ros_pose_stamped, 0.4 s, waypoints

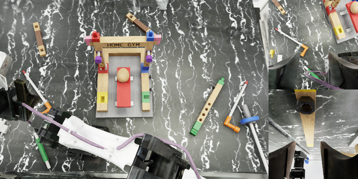R 136 53 47, -6 -25 -97, 99 -16 -2, 50. L 239 241 247, 76 -27 -60, -27 -96 9, 54. Camera 61 -27 803, 34 0 -94, 4 -100 2
right_pose: {position: {x: 0.1364, y: 0.0525, z: 0.0466}, orientation: {x: 0.756, y: 0.642, z: -0.104, w: 0.077}}
right_gripper: {position: 0.0499}
left_pose: {position: {x: 0.2393, y: 0.2408, z: 0.2470}, orientation: {x: 0.888, y: -0.101, z: 0.438, w: 0.101}}
left_gripper: {position: 0.0544}

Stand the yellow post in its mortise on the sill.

right_pose: {position: {x: 0.1349, y: 0.0467, z: 0.0120}, orientation: {x: 0.757, y: 0.641, z: -0.103, w: 0.076}}
right_gripper: {position: 0.0501}
left_pose: {position: {x: 0.2393, y: 0.2407, z: 0.2470}, orientation: {x: 0.888, y: -0.101, z: 0.438, w: 0.101}}
